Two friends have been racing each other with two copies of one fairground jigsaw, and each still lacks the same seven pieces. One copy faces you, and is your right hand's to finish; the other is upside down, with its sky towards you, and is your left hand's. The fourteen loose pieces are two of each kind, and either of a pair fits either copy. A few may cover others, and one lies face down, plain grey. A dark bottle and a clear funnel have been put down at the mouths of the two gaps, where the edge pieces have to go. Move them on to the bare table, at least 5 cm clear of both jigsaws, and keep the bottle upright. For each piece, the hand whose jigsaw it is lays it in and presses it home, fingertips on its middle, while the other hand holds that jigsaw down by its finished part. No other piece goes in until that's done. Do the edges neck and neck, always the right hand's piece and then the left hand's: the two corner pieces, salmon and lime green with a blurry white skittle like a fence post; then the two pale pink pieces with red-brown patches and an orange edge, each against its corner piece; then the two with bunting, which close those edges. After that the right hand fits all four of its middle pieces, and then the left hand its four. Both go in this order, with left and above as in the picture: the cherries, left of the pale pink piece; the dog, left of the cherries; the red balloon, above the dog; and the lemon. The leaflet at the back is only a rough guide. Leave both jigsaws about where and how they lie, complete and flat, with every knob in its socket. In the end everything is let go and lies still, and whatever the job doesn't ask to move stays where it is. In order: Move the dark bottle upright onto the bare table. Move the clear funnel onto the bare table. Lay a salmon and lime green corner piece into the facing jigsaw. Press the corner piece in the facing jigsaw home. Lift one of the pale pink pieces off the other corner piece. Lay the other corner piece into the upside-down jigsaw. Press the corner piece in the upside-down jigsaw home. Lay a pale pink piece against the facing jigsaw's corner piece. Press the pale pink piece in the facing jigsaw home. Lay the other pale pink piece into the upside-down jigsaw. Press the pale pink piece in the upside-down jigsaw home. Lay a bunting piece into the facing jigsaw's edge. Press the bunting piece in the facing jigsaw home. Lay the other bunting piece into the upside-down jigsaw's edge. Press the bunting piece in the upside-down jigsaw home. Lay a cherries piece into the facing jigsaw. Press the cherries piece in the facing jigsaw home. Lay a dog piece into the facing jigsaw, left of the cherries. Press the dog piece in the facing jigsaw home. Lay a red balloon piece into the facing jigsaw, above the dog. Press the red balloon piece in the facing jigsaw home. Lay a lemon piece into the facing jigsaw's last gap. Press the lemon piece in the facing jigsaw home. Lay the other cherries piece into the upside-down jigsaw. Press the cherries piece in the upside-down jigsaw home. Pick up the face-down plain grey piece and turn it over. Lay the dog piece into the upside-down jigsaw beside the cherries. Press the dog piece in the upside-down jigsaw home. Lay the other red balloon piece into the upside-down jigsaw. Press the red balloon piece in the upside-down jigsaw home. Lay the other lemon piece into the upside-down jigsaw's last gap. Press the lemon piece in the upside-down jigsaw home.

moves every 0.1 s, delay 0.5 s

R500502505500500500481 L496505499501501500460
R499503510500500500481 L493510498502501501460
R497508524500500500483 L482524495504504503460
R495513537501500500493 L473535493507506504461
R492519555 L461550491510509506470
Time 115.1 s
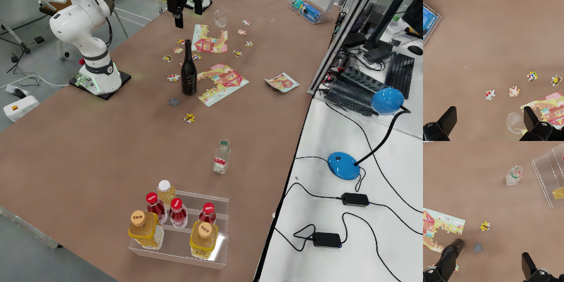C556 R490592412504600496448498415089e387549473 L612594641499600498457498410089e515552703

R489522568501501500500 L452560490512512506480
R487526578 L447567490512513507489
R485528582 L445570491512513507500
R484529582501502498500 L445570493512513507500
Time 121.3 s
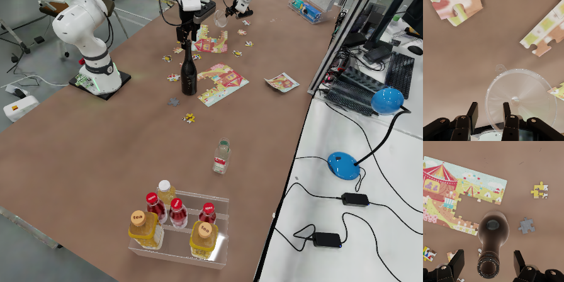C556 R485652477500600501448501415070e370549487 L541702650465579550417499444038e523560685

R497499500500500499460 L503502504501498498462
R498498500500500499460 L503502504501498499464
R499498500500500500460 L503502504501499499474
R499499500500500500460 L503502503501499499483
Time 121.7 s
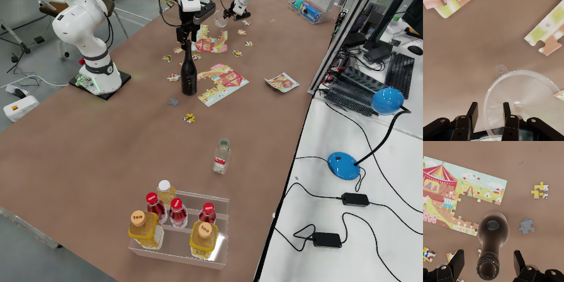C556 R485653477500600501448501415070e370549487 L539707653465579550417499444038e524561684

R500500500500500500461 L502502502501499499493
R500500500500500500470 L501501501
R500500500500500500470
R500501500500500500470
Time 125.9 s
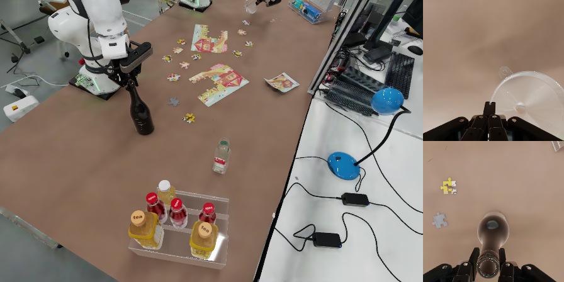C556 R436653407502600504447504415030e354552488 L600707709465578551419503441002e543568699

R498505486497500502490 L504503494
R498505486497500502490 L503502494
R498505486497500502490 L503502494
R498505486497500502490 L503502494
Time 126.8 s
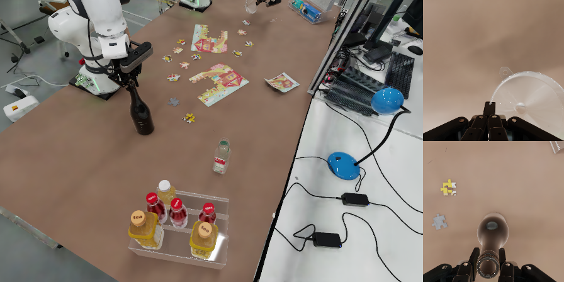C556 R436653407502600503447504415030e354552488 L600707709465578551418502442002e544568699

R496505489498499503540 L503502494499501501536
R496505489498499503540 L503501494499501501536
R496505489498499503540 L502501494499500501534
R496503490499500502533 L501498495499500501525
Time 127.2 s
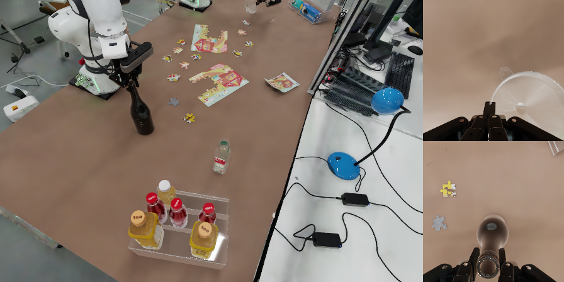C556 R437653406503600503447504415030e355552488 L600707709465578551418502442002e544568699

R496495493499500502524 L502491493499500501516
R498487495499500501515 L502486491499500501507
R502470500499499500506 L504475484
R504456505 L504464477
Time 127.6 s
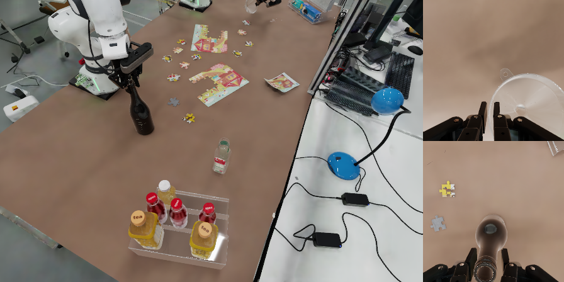C556 R437653406502600502448503415041e355552488 L600708709465578551418502442017e544568699

R513451525500488500507 L497458460498500501500
R523450545501478500507 L490455445496502501500
R532464563501469500506 L478463435494503500462
R538478574501465500500 L469472430493503500462
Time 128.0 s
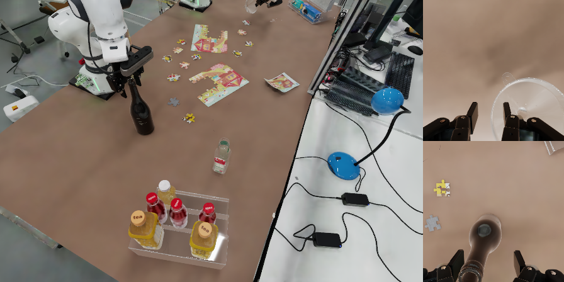C556 R436654404501600501448501415070e356552487 L603708707466579551418502443038e545569698

R539496578502463500500 L462482431493503500464
R537509579503463500500 L458490434493502499474
R534522577503463500500 L455494437493501499483
R534529573503462499500 L456497437493501498493
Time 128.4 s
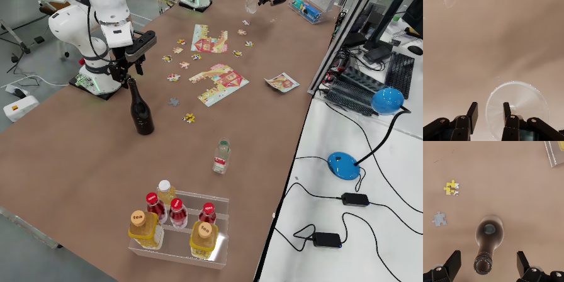C556 R440643408500600499459499409077e353553488 L605700695468581549417501444037e542567696

R534536569503462499500 L457498437492502497500
R533540566503462499500 L458498437492502496500
R530542566503463500500 L458498437492502496500
R528543567503463500500 L459498437493501496500
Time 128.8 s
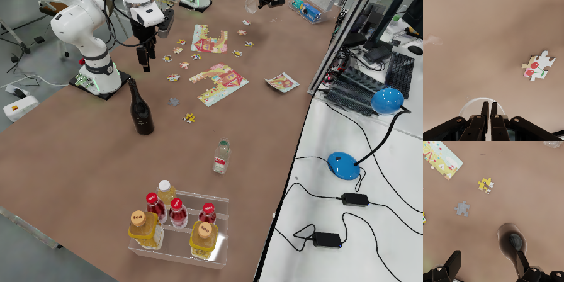C556 R453642428499600498497498400077e350554486 L597697672471585544414497449003e538565692

R523541571503463500500 L460498437493501496500
R518540573503463500500 L461500437493501496500
R510536576503463501500 L462501435493502496500
R505534577503463501500 L463503434493502496500
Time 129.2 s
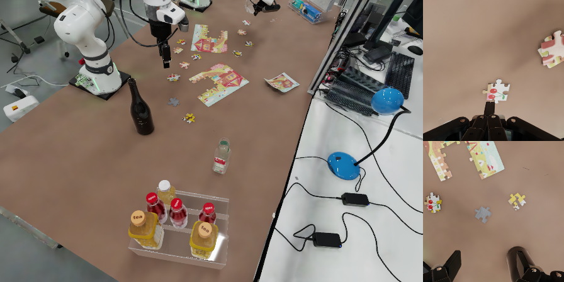C556 R463653446500600498536498407077e352552482 L587699650474589538411494454000e534565688

R499531578503463500500 L465504432493502497500
R495529579503463500500 L466505430493501497500
R491528579503463500500 L467505429493501497500
R490527579502463501500 L467505429493501497500
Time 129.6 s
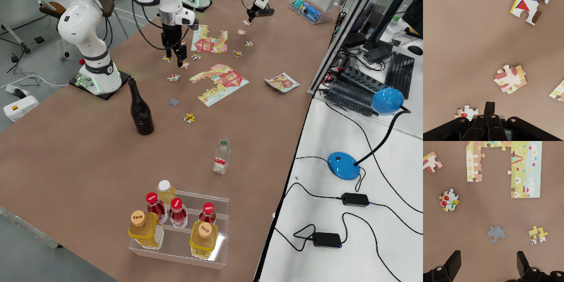C556 R470667466500600498570498429077e361550478 L576700629480593532409494459000e531565683

R489527579502463501500 L467505429493501497500
R490528579502464501500 L468506429493502496500
R490529579502464502500 L470506428493502496500
R491529579502464502500 L471506428494503495500
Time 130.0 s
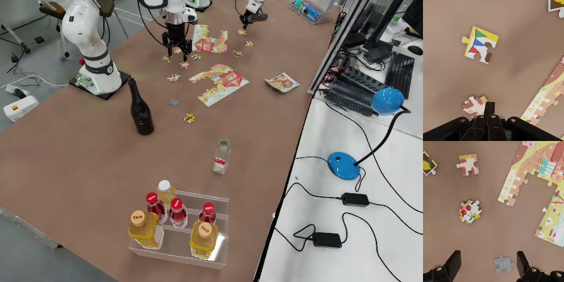C556 R470677488500600498592499462077e369549477 L565701608485596525407495464000e529567677

R492528580502464502500 L471506427494503495500
R494528581502464503500 L472506427494502495500
R494529581502463503500 L471507426494502495500
R495530581502463503500 L472507425494502495500
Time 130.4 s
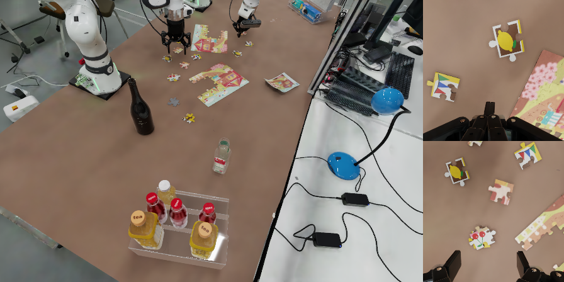C556 R467686510501600497600499501077e377548480 L554703587488598517405494469000e529572669

R495532579501463502500 L472509425494502494500
R496534578500464502500 L473510425494502494500
R497536567500469502500 L478514434495502495500
R498536558500473502500 L482517443496501495500
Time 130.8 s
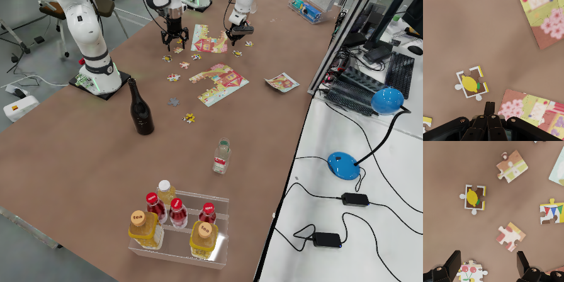C556 R463695532501600498592499540077e389550487 L544705566493599511403496474000e526579660

R501531538500482502500 L492517462498500496500
R502525524501490501500 L499516477499498497500
R503516514501496501500 L504512489500498497500
R503510509 L505508494501497498500
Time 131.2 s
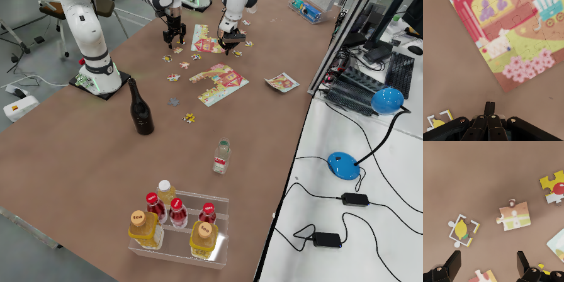C556 R461705553501600499570500572077e401554497 L534708545497600503402498480000e523590650

R503504507 L504503496501498498500
R503502505 L502501497501498498500
R503499505 L501498498501498498500
R502498504 L501497498501498498500
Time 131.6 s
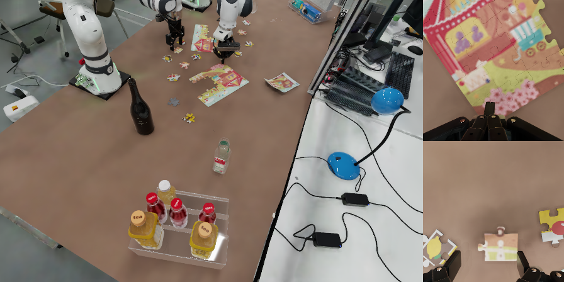C556 R460715564499600499555501584077e411560504 L530714534499600500402499482000e520600644

R502497504 L501495498501498497500
R502496504 L501495499501498497500
R502496504 L500495499501498497500
R502496504 L500495500
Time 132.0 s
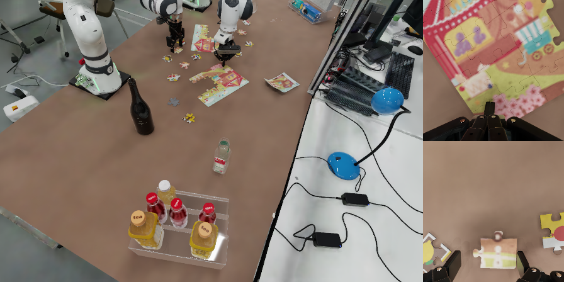C556 R460718564499600499554501584077e414562506 L531717533499600500402499481000e520603642

R502496503 L500496500
R500497502 L500496502
R499498501 L501497502
R498499500 L501498503
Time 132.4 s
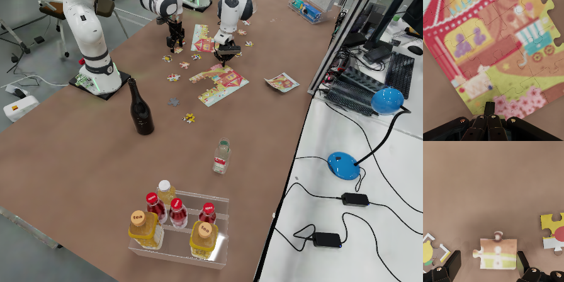C556 R460718565499600499554501584077e414563506 L531718532499600500402499481000e520603642

R498499500 L501498502
R498499500 L501499502
R498499499 L500499502
R499499499
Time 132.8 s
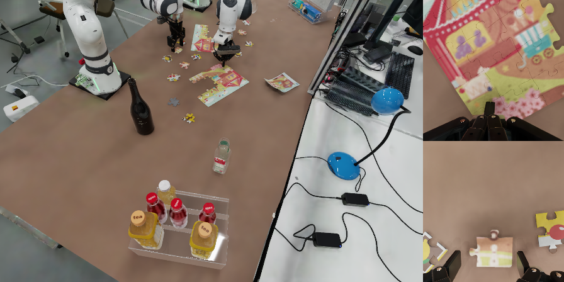C556 R461717566499600500554500584077e414563506 L531717532501600500402501480000e519603642

hold
hold
hold
hold
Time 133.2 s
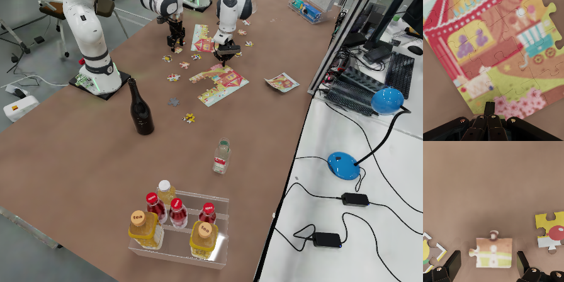C556 R461717566499600500554500584077e414563506 L531717532502600501402502480000e519603642

hold
hold
hold
hold
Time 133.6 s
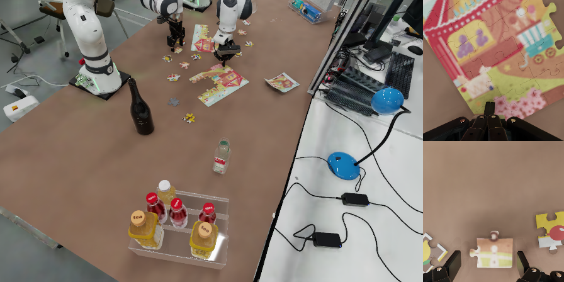C556 R461717566499600499554501584077e414563506 L531717532502600501402502480000e519603642

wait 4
R500501500
R500504501
R500506501
R501509502
R501511503
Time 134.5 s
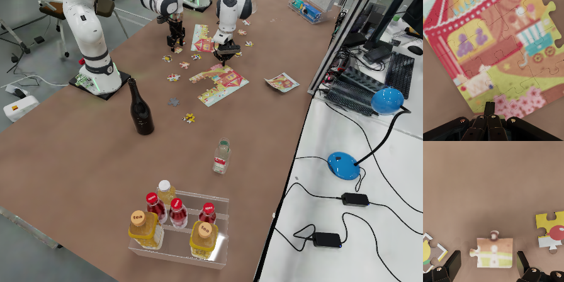C556 R461717566499600499554501584077e414563506 L531716533502600501402502480000e519603642

R502513503
R502513503
R503513503
R504512503
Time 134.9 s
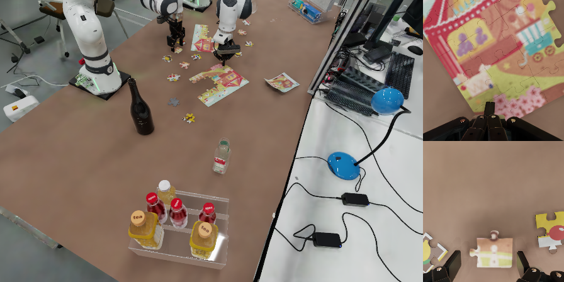C556 R461717566499600499554501584077e414563506 L531716533502600501402502480000e519603642

R504511504
R504510504
R504510504
R504511504
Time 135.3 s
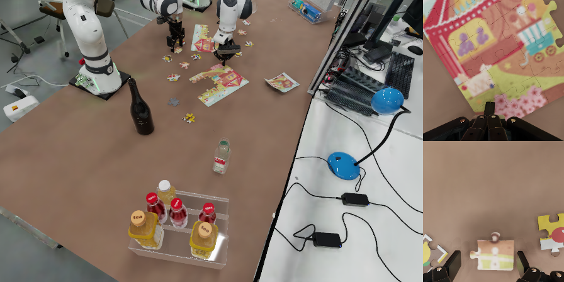C556 R460718566499600499554502584077e415563507 L531716533502600501402502480000e519603642

R504511504
R503510504
R503509504
R503508504
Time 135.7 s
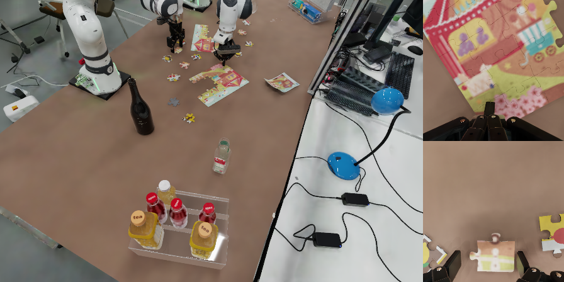C556 R460719565499600498554502584077e416564507 L531716533502600501402502480000e519603642

R503508504
R503508503
R503508503
R503508503
